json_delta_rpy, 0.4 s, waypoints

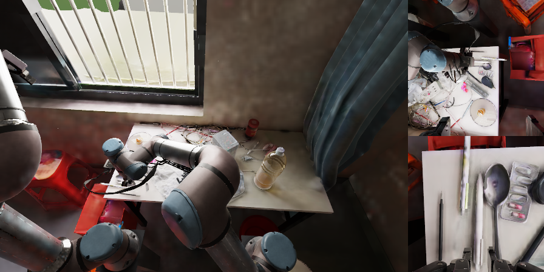R 304 331 53, 0 0 -100, 100 -8 0, 21. L 383 580 568, 5 -34 -94, 1 94 -34, 88. Camera -103 -30 938, 64 0 -77, 4 -100 3

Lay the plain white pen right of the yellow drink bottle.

{"right": {"position": {"x": 1.1, "y": -3.7, "z": -44.4}, "rotation": {"roll": -0.1, "pitch": -0.1, "yaw": -0.6}, "grip": 0.25}, "left": {"position": {"x": 0.0, "y": 0.0, "z": 0.1}}}
